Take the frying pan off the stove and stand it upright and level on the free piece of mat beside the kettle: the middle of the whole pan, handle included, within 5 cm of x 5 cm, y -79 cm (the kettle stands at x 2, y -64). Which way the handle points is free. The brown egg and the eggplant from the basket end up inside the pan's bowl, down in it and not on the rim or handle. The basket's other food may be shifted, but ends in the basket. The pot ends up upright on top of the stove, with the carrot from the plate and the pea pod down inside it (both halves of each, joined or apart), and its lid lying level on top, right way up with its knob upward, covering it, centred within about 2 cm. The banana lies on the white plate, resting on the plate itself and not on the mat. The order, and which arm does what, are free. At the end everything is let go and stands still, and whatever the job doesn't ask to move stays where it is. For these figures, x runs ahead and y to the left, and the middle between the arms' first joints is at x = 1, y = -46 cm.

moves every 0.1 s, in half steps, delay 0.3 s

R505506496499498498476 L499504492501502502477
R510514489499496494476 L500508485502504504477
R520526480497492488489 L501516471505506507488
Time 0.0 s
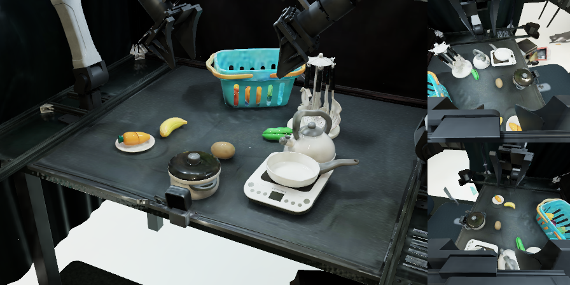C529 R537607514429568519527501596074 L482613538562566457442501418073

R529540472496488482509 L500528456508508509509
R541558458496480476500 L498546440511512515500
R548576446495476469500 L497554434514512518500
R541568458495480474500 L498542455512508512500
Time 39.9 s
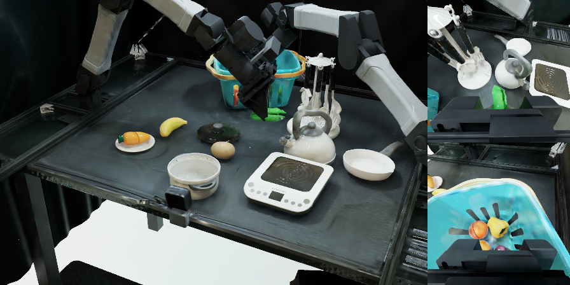C529 R528657606435576505515506599027 L532649539571569488483500401024

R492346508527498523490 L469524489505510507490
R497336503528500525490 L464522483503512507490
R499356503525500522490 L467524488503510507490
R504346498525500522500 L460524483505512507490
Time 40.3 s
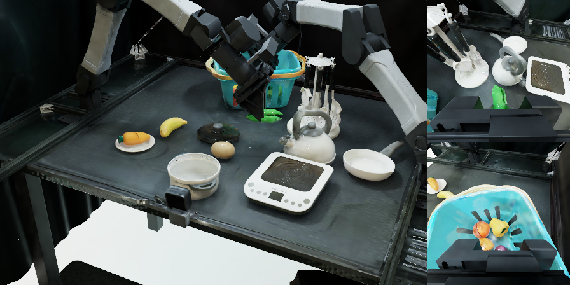C529 R529651605434575507515504599019 L530649537570570485479500402024

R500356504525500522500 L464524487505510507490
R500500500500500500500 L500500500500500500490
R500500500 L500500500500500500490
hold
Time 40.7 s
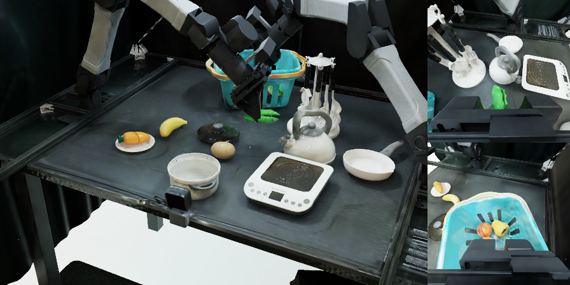C529 R530646603433574509515502599000 L528648535569570483475500403024

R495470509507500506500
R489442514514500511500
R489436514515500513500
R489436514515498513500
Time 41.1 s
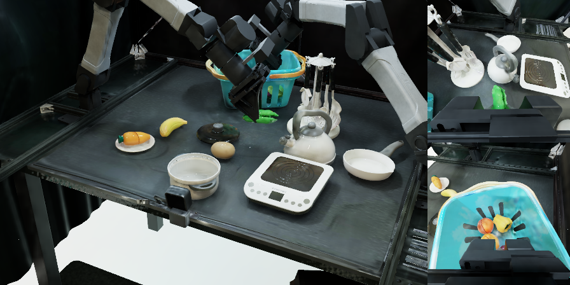C529 R531652601436577505516507599000 L527648535569570482474500403024

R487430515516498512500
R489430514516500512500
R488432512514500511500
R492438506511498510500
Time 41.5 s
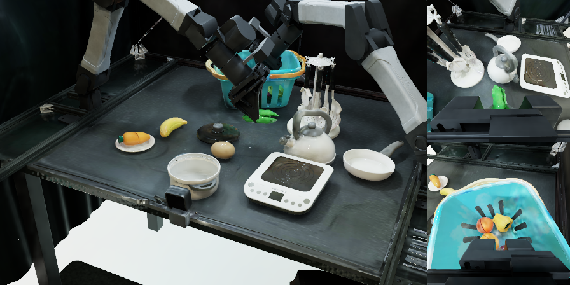C529 R531654601437577505516507598000 L527648535569570482474500403024

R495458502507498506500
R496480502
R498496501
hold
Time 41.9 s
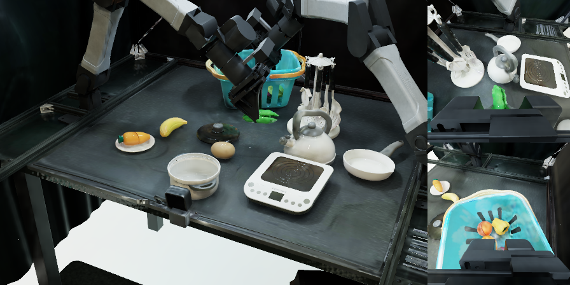C529 R530648603434575509516502599000 L527648535569570482474500403024

hold
R496484506503500503540 L492502491500504500490
R491470515506500504540 L485502480500508500490
R491466515506500504537 L469502463501516502490
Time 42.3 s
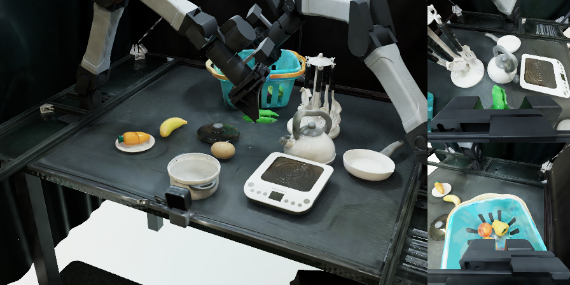C529 R530645603433573509515501599000 L527648535569570482474500403024

R492478517503500503516 L454500446501524502490
R499508507494504496500 L440500432501532502490
R501524508490508493500 L430504430502534504490
R501540508488510492500 L434512444504530505490
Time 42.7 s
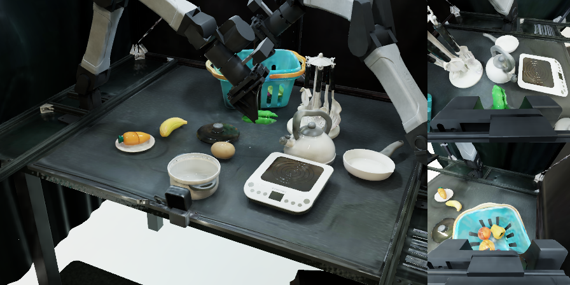C529 R529634605430570514515496599046 L526647532569570480472500404024

R505548507486518489500 L432514445505530507490
R508548503485524487500 L429514444505532507490
R513548499484530483500 L425510439507534506490
R517542495484536483500 L424508435507536506490
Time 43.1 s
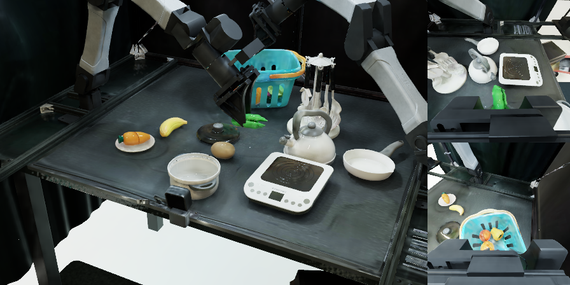C529 R529627605429569516517495598046 L518644520566568469457500410024

R518528486486538482500 L424508435507536506490
R516510482489538485500 L431504436504536505490
R515498480492540486500 L434504433503536501490
R519500483492542486500 L438506429500536500490
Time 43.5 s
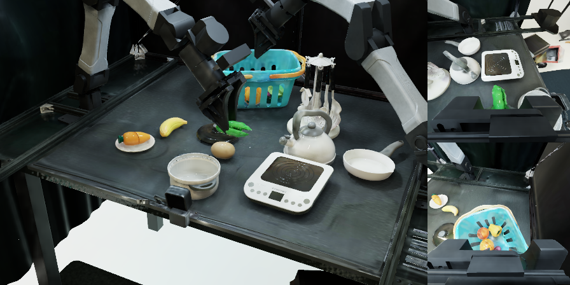C529 R531631606434573520527499596046 L510643511560570461445501417024

R519508483491542484500 L438510429501536502490
R522514481490546482500 L446530432501534502490
R525520478488548481500 L456548439503532501490
R523520479488542483500 L467560454505524502490
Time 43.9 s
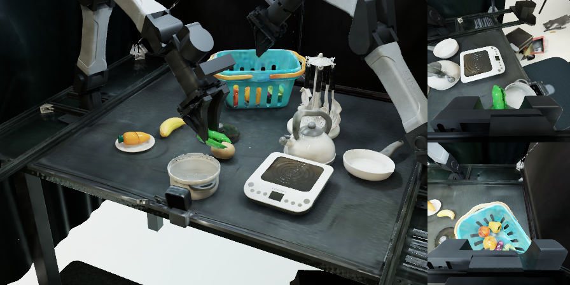C529 R533629603443577527543500590046 L499644501551572452431501428024

R523514483491540484500 L477584477509516505490
R521510484492538486500 L487590495510510507490
R519504488494536487500 L488596507510506509490
R507498497499526494500 L484594514514504511490
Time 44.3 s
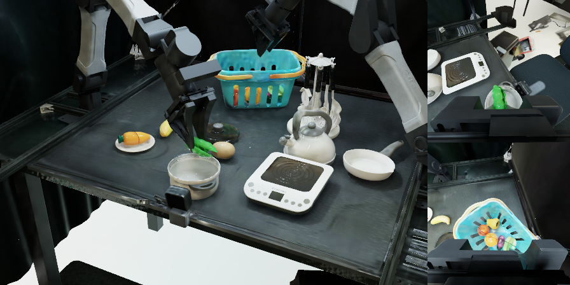C529 R535628600453581534559500581046 L492644491545569443421501439024

R504498500502524495500 L485594515514504511490
R507508497499522492500 L487586515513504510490
R506506493499522492500 L487584515513504510490
R501506497499520494500 L486584517514502511490
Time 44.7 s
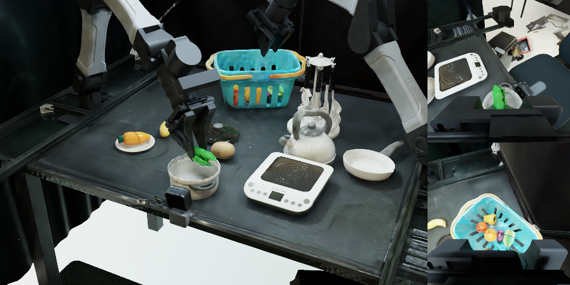C529 R538627597463585538571499571046 L493649488544567440419501442024

R501514497497520493500 L486584517514502511490
R502518499496518491500 L485584515511502510490
R499532503496518491500 L485584515511502510490
R495552504493514490500 L482580519514502511490
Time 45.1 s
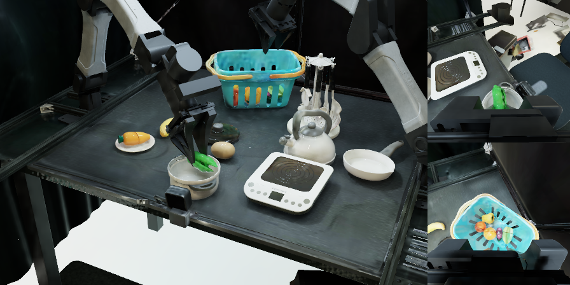C529 R539624596468586541576498565046 L493652488544567440419501442024

R495560504491510489500 L482574519514502511490
R495560504491508489500 L483568516511502510490
R495560504491506489500 L483566516511502510490
R495556502492506491500 L483566516511502510490
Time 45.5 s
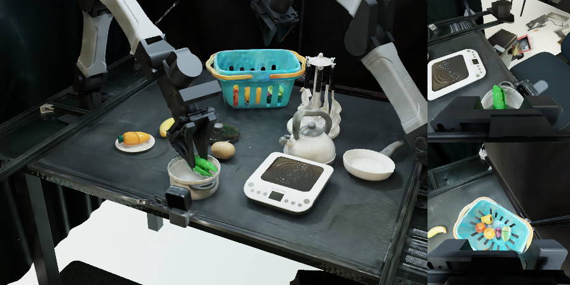C529 R540619595470584544580497560046 L493654488544567440418501442024

R495552502493504490500 L481566517511502510490
R495548502494504492500 L484560518511502510490
R496540502494502492500 L490540511510502507490
R500528500496502495500 L497510503
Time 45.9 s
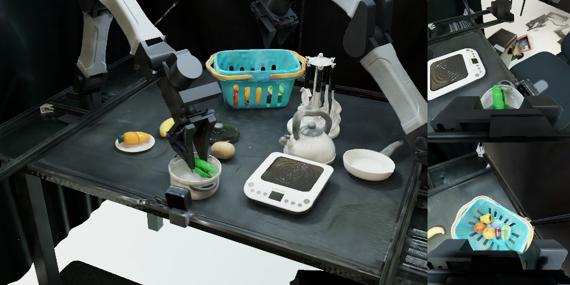C529 R540621595472585544581497558046 L493655488543567440418501442024

R503510501 L502494499
R502490499 L502492499
R502474499 L502494499
R502470499504500505500 L502492499
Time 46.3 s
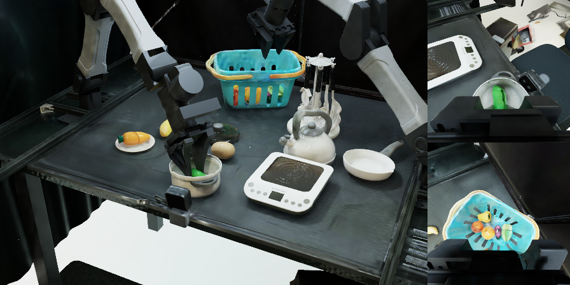C529 R539628595477588541582495557046 L490663490539573444418500443024

R500470500504498505500 L502492499
R500472500504498505500 L502492499
R499484503 L501492497
L504492498
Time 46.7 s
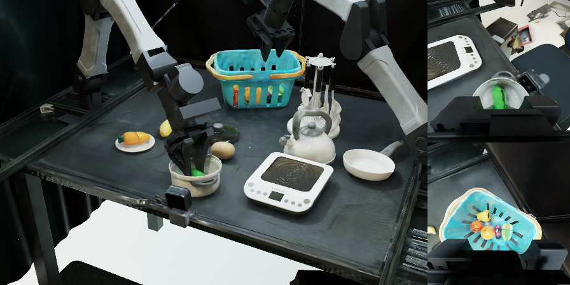C529 R540630595478589540582495557046 L490663490539573444418501443024

L504492498
L503492497
R499508498 L503492497
R499510498 L503492497
